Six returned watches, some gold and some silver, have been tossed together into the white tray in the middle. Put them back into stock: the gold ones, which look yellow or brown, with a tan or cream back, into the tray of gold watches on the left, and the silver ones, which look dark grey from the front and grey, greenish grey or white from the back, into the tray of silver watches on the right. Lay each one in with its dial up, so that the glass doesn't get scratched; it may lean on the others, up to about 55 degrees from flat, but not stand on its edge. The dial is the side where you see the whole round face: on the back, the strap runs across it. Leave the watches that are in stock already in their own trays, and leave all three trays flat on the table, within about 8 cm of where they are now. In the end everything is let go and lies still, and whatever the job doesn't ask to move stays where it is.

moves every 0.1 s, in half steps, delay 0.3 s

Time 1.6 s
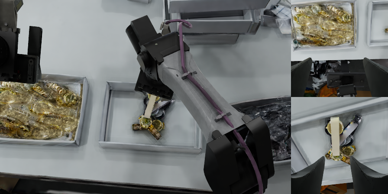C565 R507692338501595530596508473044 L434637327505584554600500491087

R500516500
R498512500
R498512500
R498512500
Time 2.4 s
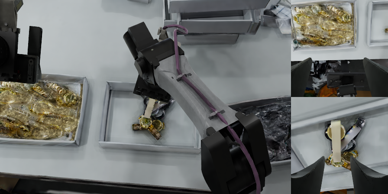C565 R507697339502595530596507472044 L434637327505584554600500491087

hold
hold
hold
R498506500
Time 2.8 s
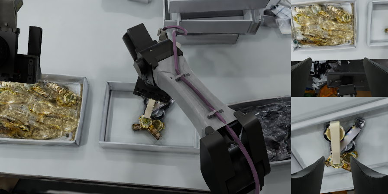C565 R507697339503595530596506472044 L434637327505584554600500491087

R496512500
R496526498
R496536496
R498540494
R500538496
R500526496
R502516498
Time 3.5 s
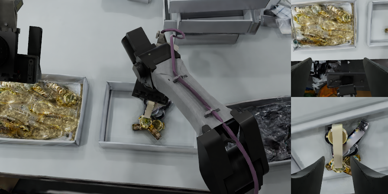C565 R506701339503595531596506472044 L434637327505584554600500491087

R500506498
hold
hold
hold
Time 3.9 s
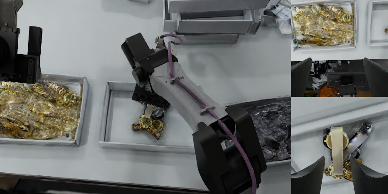C565 R506706339503595530596506472044 L434637327505584554600500491087

hold
R502502500502500500495
R502500500502500500495
R502498498500500498490
R500494500500500500490
R498494502500500500490
R498494502500500500490
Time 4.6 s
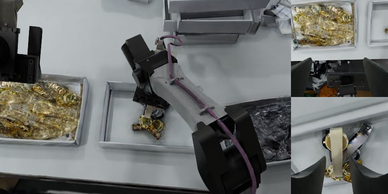C565 R506707338504595531596505472038 L434637327505584554600500491087

R498492500500500500490 L508506504503496490495
R496488500502500500495 L518514505507494480495
R494472500502500502495 L543528509511486453490
R492458500502502506495 L563532508518480431490
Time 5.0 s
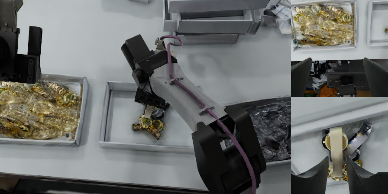C565 R506707338504595530596505472030 L434638327505584554600500491086

R486438505509508523505 L587542509516478407493
R483420511515514541500 L607548508511480389500
R483410509520524569500 L621554507499488378500
R488412505521532589500 L626554502488498370500
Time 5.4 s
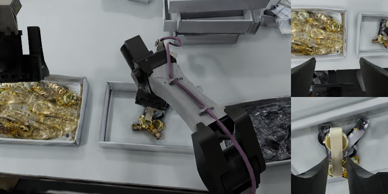C565 R506706336505596528596503471029 L439646331517577561598480498074

R492422492518530605500 L630552500474510369500
R485430481513522613500 L630550492462522372500
R476432467509508618500 L632552490449534379500
R472426460507496622500 L633562484435548388500
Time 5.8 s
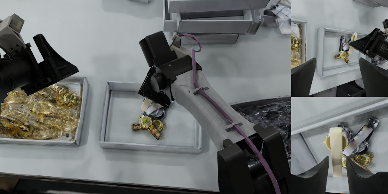C565 R504696340479588543585538463029 L454661338549553569572431501073

R467420450507476620500 L625552474430548410500
R468418440507462616500 L610542467430546430500
R470426432504450598500 L582518469445532455500
R475450425495444578500 L557506475456520475500
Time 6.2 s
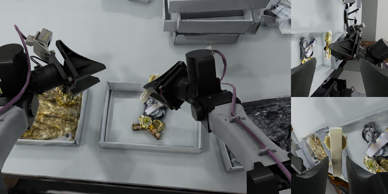C565 R503689342442555560544583468029 L473673344580521556525403501073

R486482433485452551500 L529498480471512488500
R495492446482462529500 L515494489488508493500
R502496464485476515500 L508498494496506496500
R505494476492484508500 L508500494498506498500
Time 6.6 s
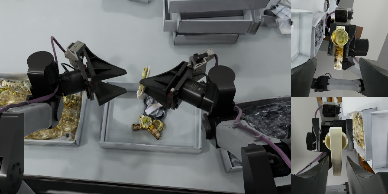C565 R497676339415508552502599488029 L487678341591512539504402522073

R507496486496490504500 L508500492498506498500
R507498490498494502500 L506500492
R508498492 L504500494
R506500494 L502500496
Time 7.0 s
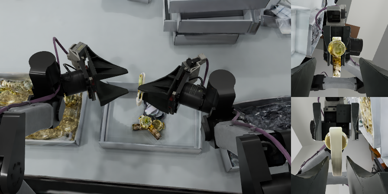C565 R496675334409503542495598480029 L487677340592512538502403525073

R504500494
R502500496
hold
hold
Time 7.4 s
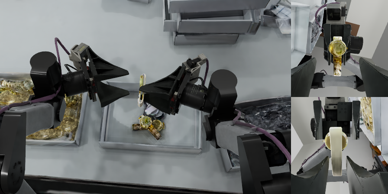C565 R497675333408503540494598480029 L488678339593511536502403526073

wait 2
L508500502
L514502501
L526504500
L532506504
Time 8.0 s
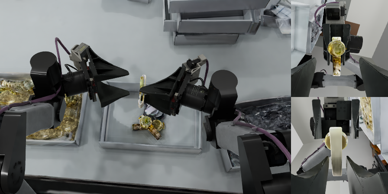C565 R497675333408503539494598479029 L488677339593511536502403526073

L534506506498494500500
L531508508496492500500
L521506509496492502500
L513506509496492502500
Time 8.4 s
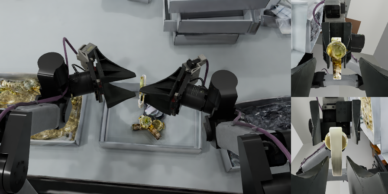C565 R497675333408503539494598479029 L493677338594510533502403524073

L505504510496492502500
L501504510498492500500
L499504510498492500500
L498504508498494500500
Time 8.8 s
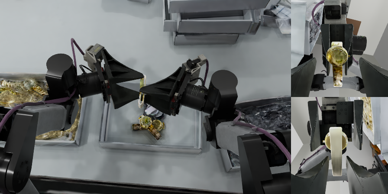C565 R497675333408503539494598479029 L497678338594510533502403524073

L498506506496494502500
L498506504496496502500
L498504504
hold
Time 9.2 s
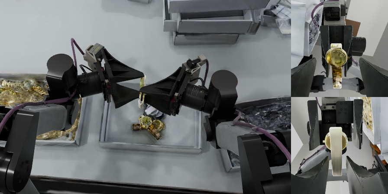C565 R497675333408503539494598479029 L497678338593510534502403524073

hold
hold
hold
hold
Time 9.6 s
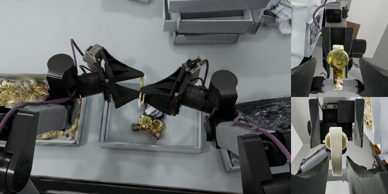C565 R497675333408503539494598479029 L497679339593511536502403526073

hold
L500496500504500500495
L500496498502500500495
L500496500502500500490
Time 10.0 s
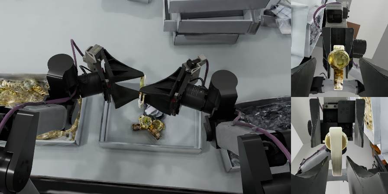C565 R497675333408503539494598479029 L497679339593512536502404527073

L500496500502500500490
L500496500502500500490
L500496500502500500490
L500496500502500500490
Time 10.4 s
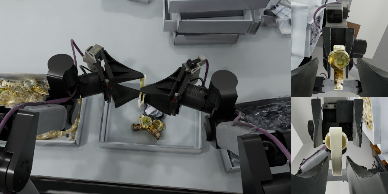C565 R497675333408503539494598479029 L497679339593512536502404526063

L500496500502500500490
L500496500502500500490
L500496500502500500490
L500496500502500500490
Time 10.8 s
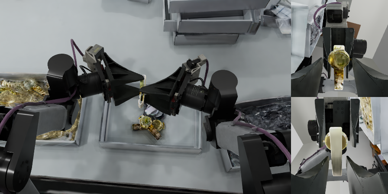C565 R497675333408503539494598479029 L497679339593512536502403526048

L500498500500500500490
L500498500500500500490
L500500500500500500490
R500500500502500500534 L500500500500500500495
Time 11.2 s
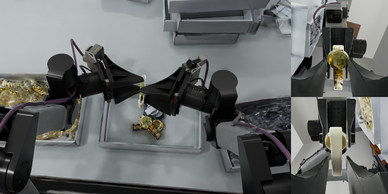C565 R497675333408503539494598479029 L497679339593512536502403526035

R502500500502500500534 L500500500500500500495
R506500500500502500521 L498500500500498500495
R512504499 L496500500500498498505
R538502496502514496500 L480500501496490500500
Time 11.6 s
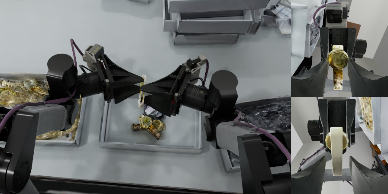C565 R497675333408503539494598480052 L497679339593512536502403525034

R560502492505522490500 L464502502490482503500
R595498486514536471500 L434504504477462511500
R617494485523546453500 L408506510469444520500
R639488482536546426500 L392504511464432534500
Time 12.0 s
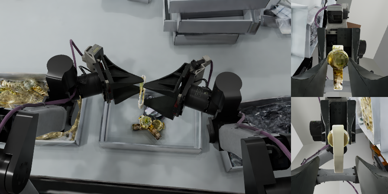C565 R500674332410503543494598480063 L496679338592512537502403526034

R649484483544540403500 L385506515461424546500
R656482489541524385500 L379510519462426560500
R662470498538508373500 L374504534464428572500
R668472498524488368500 L366496544469434582500
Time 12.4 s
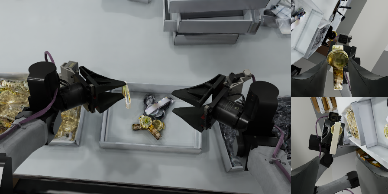C565 R521674325425525562512596476063 L483680334577537553504415553034

R674480491510476367500 L360498543467440588500
R666488494497466378500 L360508535462448594500
R658498492483460391500 L360518531458454599500
R624504494481464417500 L363530524454466603500
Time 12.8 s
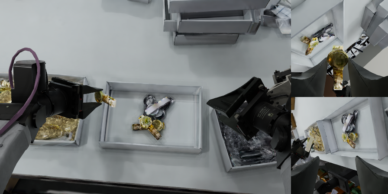C565 R545669319453556568560577478063 L467682330537576553510440579034

R596504498484470439500 L363532522454472605500
R558504500490480463500 L369544520462480594500
R536504504493488478500 L377556519469486584500
R520504505495494490500 L399564514482490561500
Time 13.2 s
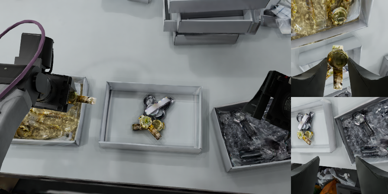C565 R566666316476579556592538486063 L449685330487595529516473595034

R512504507496498496500 L421570511488494541500
R508504508 L446562503493496524500
R508504508 L461560488489496517500
R506504506 L473544488489496513500
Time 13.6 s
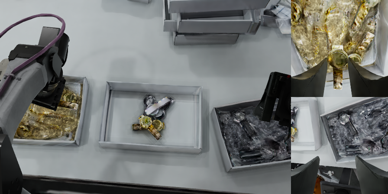C565 R571666316482583553596526492063 L435694333452587514518494598034

R504500504 L477532491491496509500
L482524493492496508500
L482522493492496506500
L481522491492496506500
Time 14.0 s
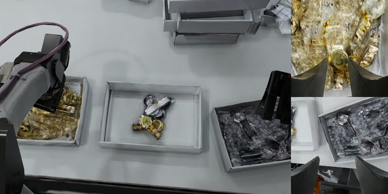C565 R572667317482584552596526492063 L432700333447584513518496598034

L484520493492496506500
L481520491492496506500
L486516493494498506500
L490508497
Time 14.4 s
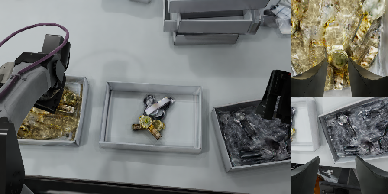C565 R572667317482584552596526492063 L431700333447584513518496598034

L496502500
hold
hold
hold
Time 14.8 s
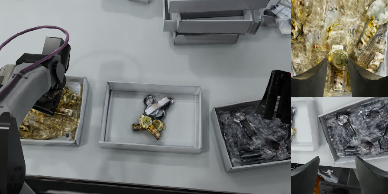C565 R572667317482584552596526492063 L430702332444583510517500599034

hold
L500500500500500498514
L500500500500500498511
L500498502500500498507
L502496502
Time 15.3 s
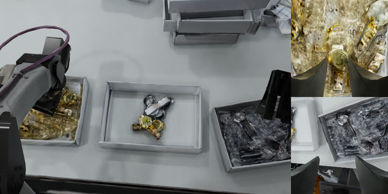C565 R572667317482584552596526492063 L429702332444582510517500599036

L502484508
L501470512
L505442520502502498500
L508422526504504498500
L532420526500522494500
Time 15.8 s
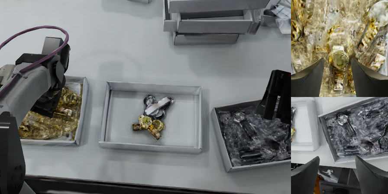C565 R572667317482584552596526492063 L429702332444582509517501599045

L553426523495538490500
L591444520485566483500
L625458518479590479500
L643472515475606477500
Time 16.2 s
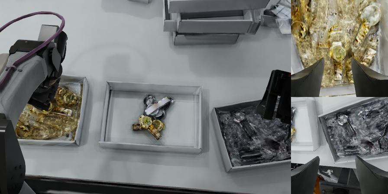C565 R572667317482584552596526492063 L430692333444583508521504598045

L647484509469614478500
L647490505469618480500
L648492503473622482500
L648490501477624481500
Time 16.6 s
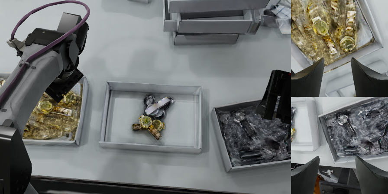C565 R572667317482584552596526492063 L446687337457588521560510579045

L648490501481626483500
L647492505485626483500
L649492505489628483500
L649494505493628482500
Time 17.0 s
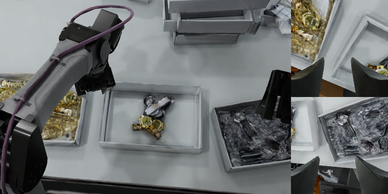C565 R572667317482584552596526492063 L466687339478594526595514529045

L650496503495628480500
L646506503497616482500
L642516501499604482500
L620534499499578484500
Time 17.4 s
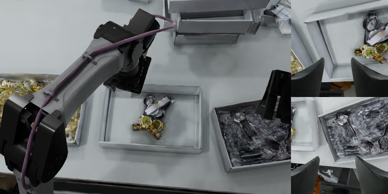C565 R572667317482584552596526492063 L487689341500597526594508467045

L598542496499556486500
L564538494499534490500
L544528493499520490500
L529512490498512492500
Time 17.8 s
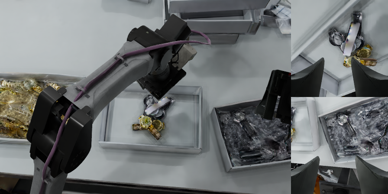C565 R572667317482584552596526492063 L506695344516597521569504428045

L521508481494508494500
L519506479494508494500
L519506481494506496500
L519506481494506496500
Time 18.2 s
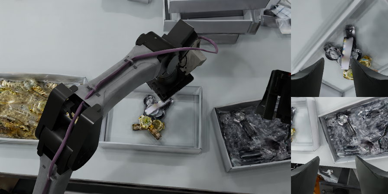C565 R572667317482584552596526492063 L510699346520596521562504422045

L519504481494506494500
L517504483494506496500
L509504489496504496500
L504502494
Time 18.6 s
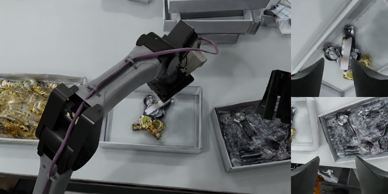C565 R572667317482584552596526492063 L511699345521596520562503421045

hold
hold
hold
hold
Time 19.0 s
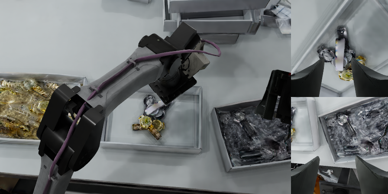C565 R572667317482584552596526492063 L513700343523596518560500420045

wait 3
L502504502
L504510502
L506522500
L506534498502502500500
L504538496
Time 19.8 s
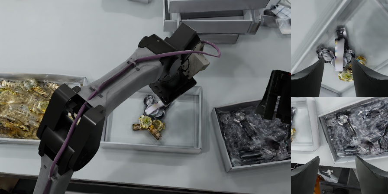C565 R572667317482584552596526492063 L513700343523596517560500420045

L500538494
L500526498
L500522500
L500516500
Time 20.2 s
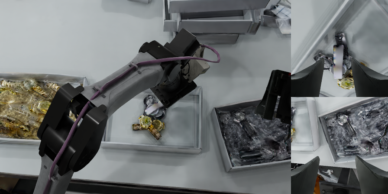C565 R572667317482584552596526492063 L514705343524595519559501419045

L500512500
L500510500
L500510500
L500508500
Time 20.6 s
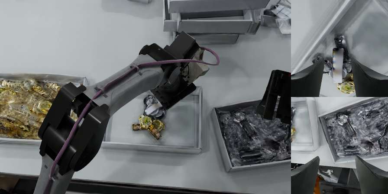C565 R572667317482584552596526492063 L514707343524595519559501419045

L500504500
hold
hold
hold
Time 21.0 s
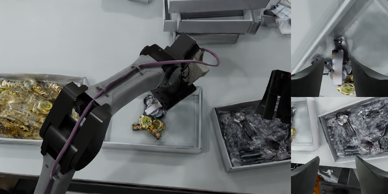C565 R572667317482584552596526492063 L514708343524595518559500419045

L498500500500500500495
L498498500500500500495
L500500500500500500490
L500500500500500500490
L498500500500500500490
L500500500500500500490
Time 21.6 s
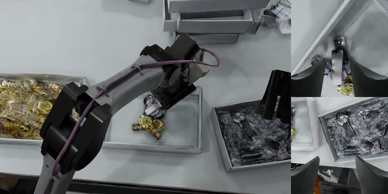C565 R572667317482584552596526492063 L514708343524595518559500419039

L500496502500500500490
L502494502500500500490
R486502503504504508510 L504478506500498500495
R472504508509508517510 L509462509500498498495
